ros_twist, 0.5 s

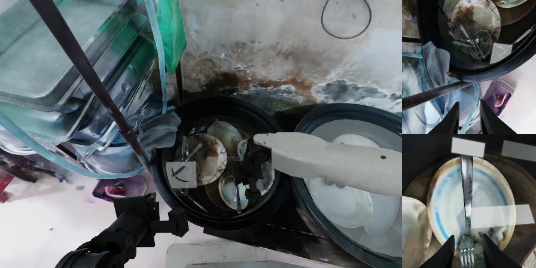R 370 -95 779, -23 14 -96, 2 99 14, 29. L 265 166 1031, 62 -20 -76, -78 -12 -61, 21. Base. Head -3 60. Camera 166 58 1511, 49 -2 -87, -3 -100 0

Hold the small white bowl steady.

right_twist: {linear: {x: 0.100, y: -0.028, z: 0.060}, angular: {x: 0.02, y: 0.13, z: -0.22}}
right_gripper: {position: 0.030}
left_twist: {linear: {x: 0.090, y: -0.037, z: -0.106}, angular: {x: 0.23, y: 0.27, z: 0.13}}
left_gripper: {position: 0.022}
cmd_vel: {linear: {x: 0.000, y: 0.000}, angular: {z: 0.000}}
head: {pan: 0.00, tilt: 0.00}
